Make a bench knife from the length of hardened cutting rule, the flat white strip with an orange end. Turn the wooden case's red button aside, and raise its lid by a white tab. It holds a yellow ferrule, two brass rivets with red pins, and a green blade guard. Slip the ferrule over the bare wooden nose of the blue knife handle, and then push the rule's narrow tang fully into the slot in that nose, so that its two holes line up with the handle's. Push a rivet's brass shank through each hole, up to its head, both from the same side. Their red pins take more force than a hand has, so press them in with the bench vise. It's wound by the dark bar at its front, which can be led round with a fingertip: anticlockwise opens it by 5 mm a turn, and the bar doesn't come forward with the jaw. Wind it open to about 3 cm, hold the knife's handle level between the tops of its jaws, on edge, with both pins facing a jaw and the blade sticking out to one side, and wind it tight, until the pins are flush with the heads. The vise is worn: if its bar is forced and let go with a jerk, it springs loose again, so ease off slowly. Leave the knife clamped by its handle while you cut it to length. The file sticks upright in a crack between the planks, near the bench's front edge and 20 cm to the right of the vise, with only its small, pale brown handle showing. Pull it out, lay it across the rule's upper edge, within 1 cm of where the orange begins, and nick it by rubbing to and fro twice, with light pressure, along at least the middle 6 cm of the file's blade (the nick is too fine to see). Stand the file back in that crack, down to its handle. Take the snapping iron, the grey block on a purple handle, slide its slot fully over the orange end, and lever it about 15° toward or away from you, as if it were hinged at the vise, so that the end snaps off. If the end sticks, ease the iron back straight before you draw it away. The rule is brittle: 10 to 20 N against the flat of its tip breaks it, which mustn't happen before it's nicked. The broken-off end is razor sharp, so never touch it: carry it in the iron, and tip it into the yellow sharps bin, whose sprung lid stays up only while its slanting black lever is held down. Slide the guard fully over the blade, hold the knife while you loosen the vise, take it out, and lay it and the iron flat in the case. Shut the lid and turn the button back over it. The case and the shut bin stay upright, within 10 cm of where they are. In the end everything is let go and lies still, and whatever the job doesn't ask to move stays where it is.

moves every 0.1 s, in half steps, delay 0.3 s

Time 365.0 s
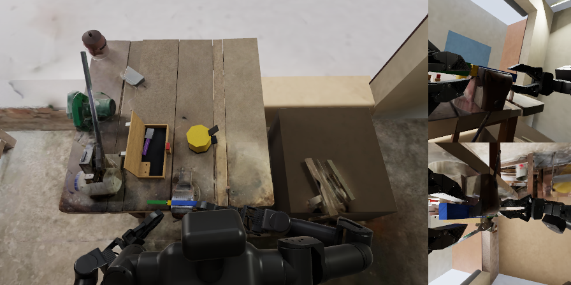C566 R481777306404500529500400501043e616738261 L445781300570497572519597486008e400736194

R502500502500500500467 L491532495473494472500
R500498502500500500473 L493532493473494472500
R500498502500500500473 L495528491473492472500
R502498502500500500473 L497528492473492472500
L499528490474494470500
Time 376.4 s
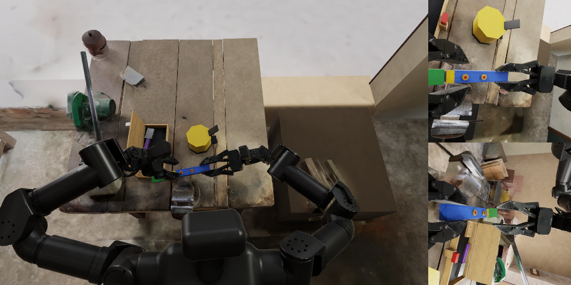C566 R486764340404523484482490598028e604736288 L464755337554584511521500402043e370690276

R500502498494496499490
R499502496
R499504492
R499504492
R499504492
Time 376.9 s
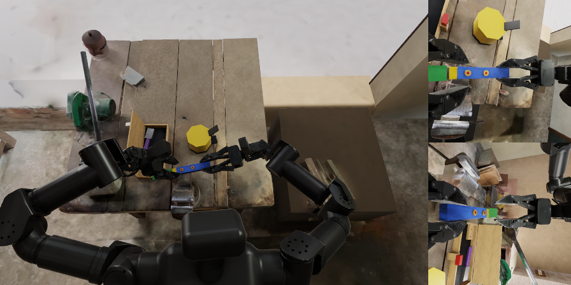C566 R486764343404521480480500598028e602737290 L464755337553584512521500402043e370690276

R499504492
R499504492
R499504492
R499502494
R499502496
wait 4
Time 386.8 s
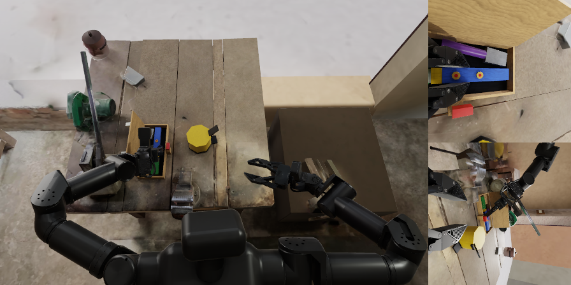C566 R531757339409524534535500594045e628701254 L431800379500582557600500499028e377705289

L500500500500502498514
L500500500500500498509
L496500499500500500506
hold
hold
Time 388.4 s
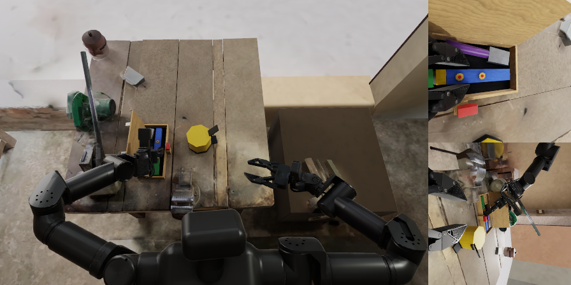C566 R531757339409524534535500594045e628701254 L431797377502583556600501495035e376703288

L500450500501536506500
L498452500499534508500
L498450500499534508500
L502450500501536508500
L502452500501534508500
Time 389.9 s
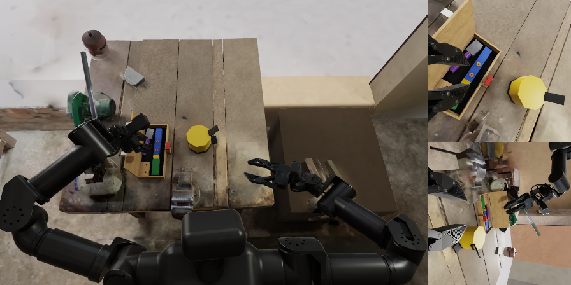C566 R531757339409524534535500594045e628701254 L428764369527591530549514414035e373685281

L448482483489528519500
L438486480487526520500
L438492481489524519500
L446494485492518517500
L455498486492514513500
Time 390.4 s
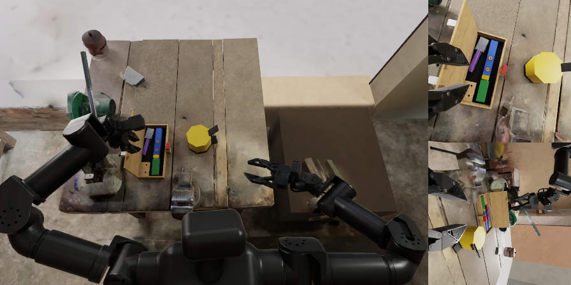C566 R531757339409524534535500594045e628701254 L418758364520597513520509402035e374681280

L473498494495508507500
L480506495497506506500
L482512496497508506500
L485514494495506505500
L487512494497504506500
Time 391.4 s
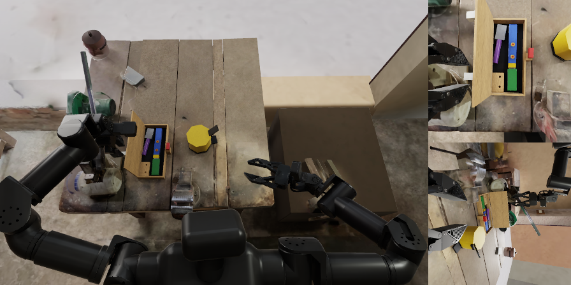C566 R531757339409524534535500594045e628701254 L403760360505600502501502400035e374680278

L498504498
hold
hold
hold
hold
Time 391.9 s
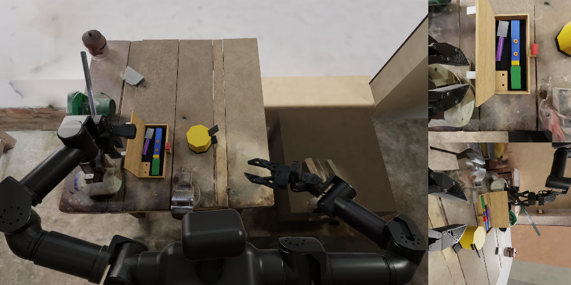C566 R531757339409524534535500594045e628701254 L401762359503600501498501400035e373680278

L502512500
L502522500
L500526498
L500516498
L502512498
L502512500
L502516500
L504516499
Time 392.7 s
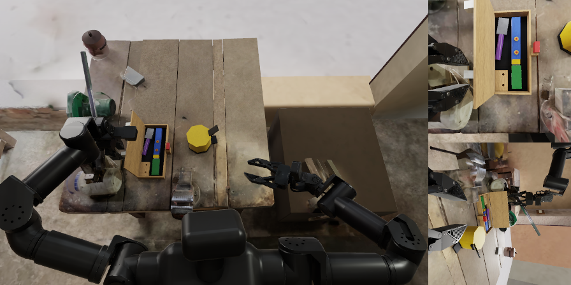C566 R531757339409524534535500594045e628701254 L401766359503600501498501400035e373681279

L502516498
L502510498
L502506498
L504502501
L504502501498500500495
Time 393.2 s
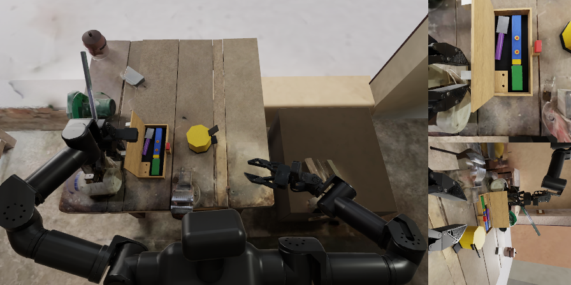C566 R531757339409524534535500594045e628701254 L401769359503600501498501400035e373682280

L504500501498500500495
L502500500500500500490
L502498500500500500490
L502500500500500500490
L502500500500500500490
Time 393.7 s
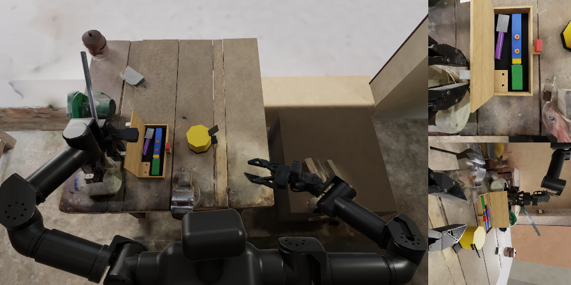C566 R531757339409524534535500594045e628701254 L401770359503600500498500400031e374682280

L502498500500500500490
L502498500500500500490
L502500500500500500492
L502500500500500500493
L502500500500500500495
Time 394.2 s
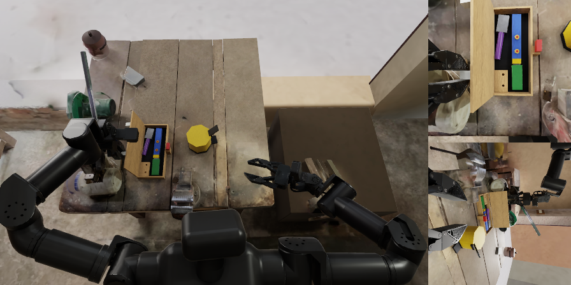C566 R531757339409524534535500594045e628701254 L401770359503600500498500400016e374682280

L502500500500500500495
L502500500500500500505
hold
hold
hold
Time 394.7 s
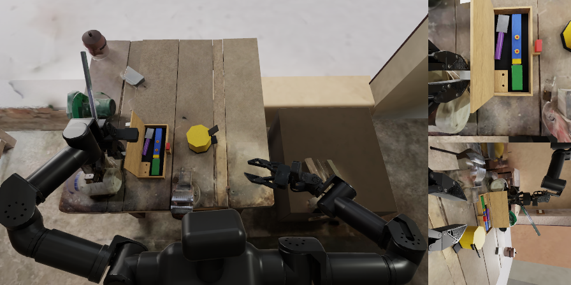C566 R531757339409524534535500594045e628701254 L401770359503600500499500400016e374681280

L524494499500500502500
L547490498499500504500
L561490498501504506500
L561494498501504506500
L561500498499504506500
L561506498499502506500
L559512500499502506500
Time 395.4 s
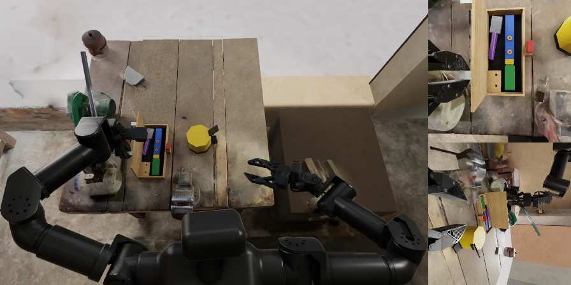C566 R531757339409524534535500594045e628701254 L409768359499600500499500400016e377678284

L559516500499502506500
L555522499501502506500
L555526499501504506500
L551532499499504506500
L549536499499502506500
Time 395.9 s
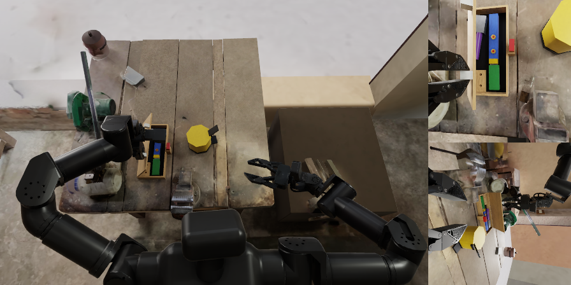C566 R531757339409524534535500594045e628701254 L423771358494600500500500400016e385675294

L545542498499502506500
L541546497499502506500
L534546499499502506500
L527542498
L520534499499500504500
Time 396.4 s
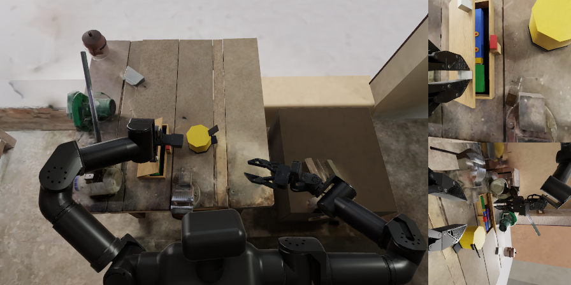C566 R531757339409524534535500594045e628701254 L435779358488599501499501400016e395677304

L514528498
L512524498
L510520499498502502500
L508516499
L508516499
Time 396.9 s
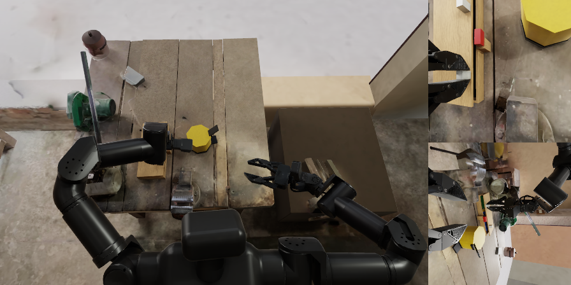C566 R531757339409524534535500594045e628701254 L439788358484599501499501400016e401682310

L508516499500500500500
L508516499
L508514499500500502500
L506508499
L506508499
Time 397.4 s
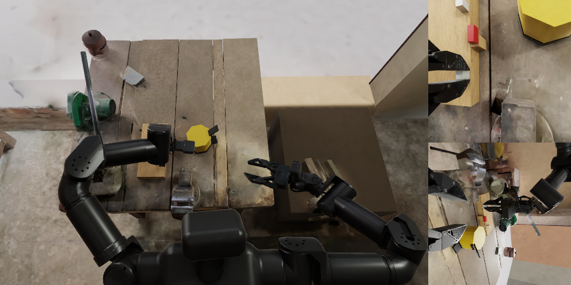C566 R531757339409524534535500594045e628701254 L440792358483599501499500400016e403684312

L506506499
L506506499
L504506499
L504506499
L504506499
L504506499
L504506499500502498520
L504506499500502498520
L500502500500500500516
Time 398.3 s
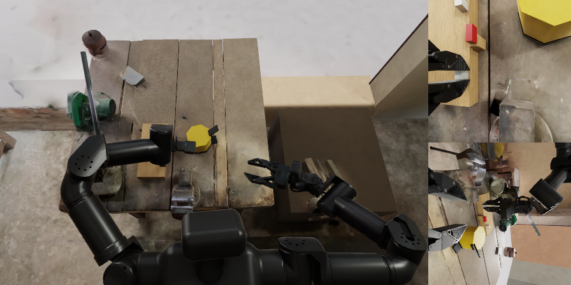C566 R531757339409524534535500594045e628701254 L441793358481598501499500400016e405685313

L500500500500500500506
hold
hold
hold
hold
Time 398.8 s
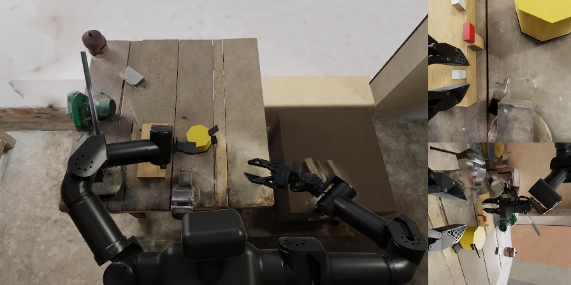C566 R531757339409524534535500594045e628701254 L441794358482598501498500400034e404685313

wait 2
L505468509499500494500
L510436515500500488500
L505444539503500478514
L499472548502500470514
L487492549500496468510
L486498545500496470500
L486500541500496472500
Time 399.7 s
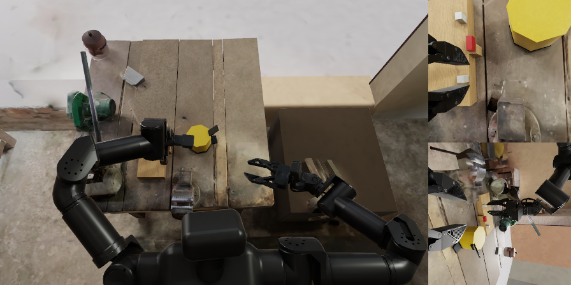C566 R531757339409524534535500594045e628701254 L444785362495600500496500400041e400682309

L489500535499496476500
L490502529500498482500
L494502515499498490500
L494502513499498492500
L498500516499500490500
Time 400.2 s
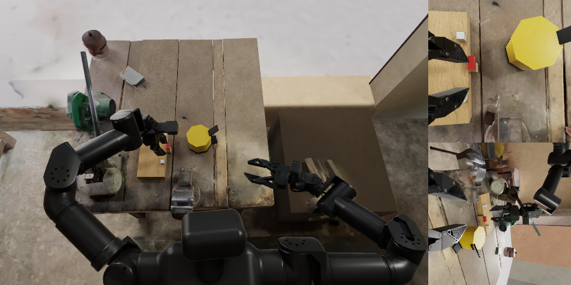C566 R531757339409524534535500594045e628701254 L443784372520598500498500400047e391687304

L494500515499498490500
L494500513499498490500
L496500516500500488500
L496502516499498490500
L495504507
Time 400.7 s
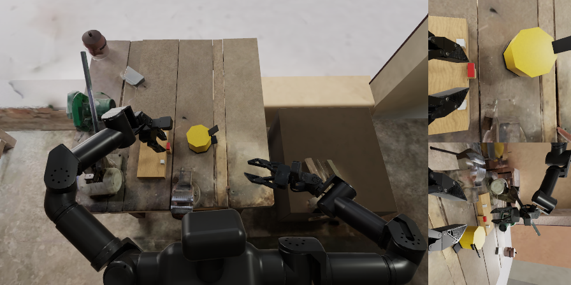C566 R531757339409524534535500594045e628701254 L443784376529596500498500400047e390690304

hold
hold
hold
L504514501
L510526501
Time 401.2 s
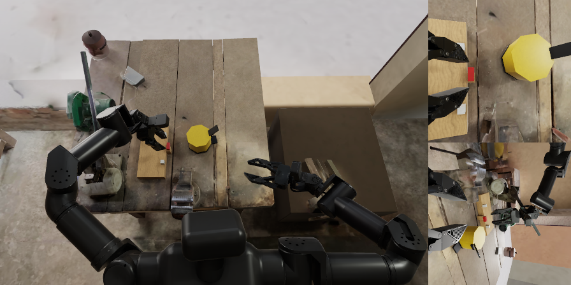C566 R531757339409524534535500594045e628701254 L442784378534594500499500400047e390692304

L512530500
L506518499
L504514499
L506514501
L506516499
L506516501
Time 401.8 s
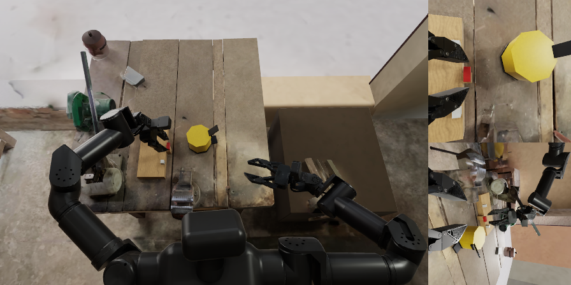C566 R531757339409524534535500594045e628701254 L444789378534594500499500400047e391694305

L506516501
L506516501500498500500
L504512501
L500506500
hold
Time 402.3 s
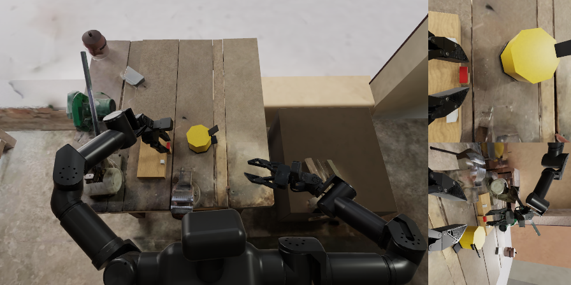C566 R531757339409524534535500594045e628701254 L446792378534594500499500400047e392696306

L498500502500500500494
L498500502500500500494
L500500500500500500488
L500502498500500500488
L500502500500500500488
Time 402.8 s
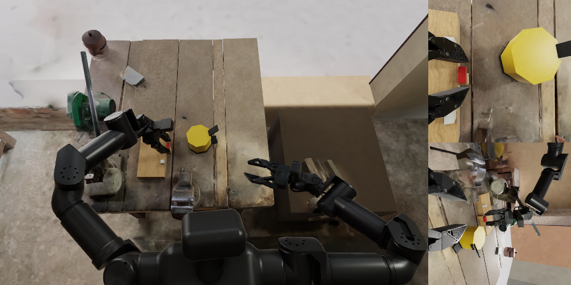C566 R531757339409524534535500594045e628701254 L446793378534594500500500400045e392696306

L500500498500500500488
L500500498500500500488
L500500500500500500488
L500500500500500502494
L500500498500500502494
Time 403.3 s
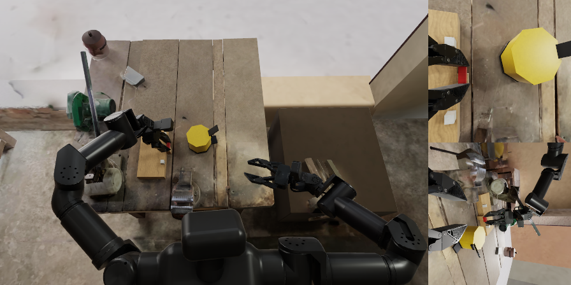C566 R531757339409524534535500594045e628701254 L446793378535594500500500400032e392696306

L500500498500500500494
L500500500500502500504
hold
hold
hold
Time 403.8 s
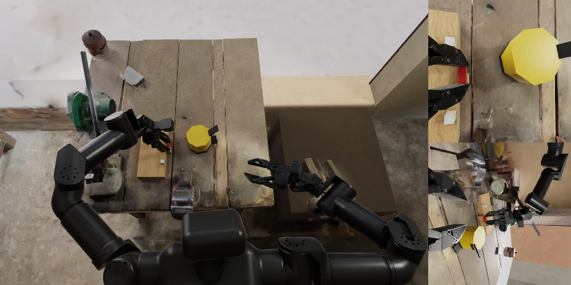C566 R531757339409524534535500594045e628701254 L446793378534594500500500400032e392696306

hold
L500500500500484500500
L498500500500466500500
L496500497500462500500
L498500498502464500500
L498500498502462500500
L498500498500462500500
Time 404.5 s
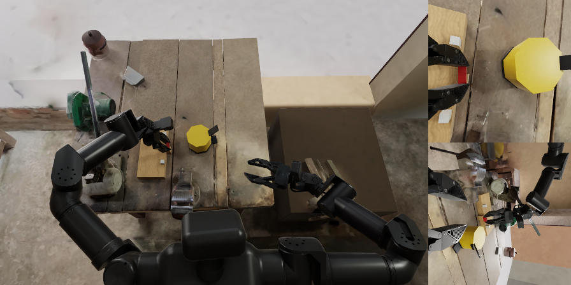C566 R531757339409524534535500594045e628701254 L446793378534594505515500401032e391695305

L498500498500464500500
L498500498500464500500
L498500498500464500500
L498500498500462500500
L498500498500462500500
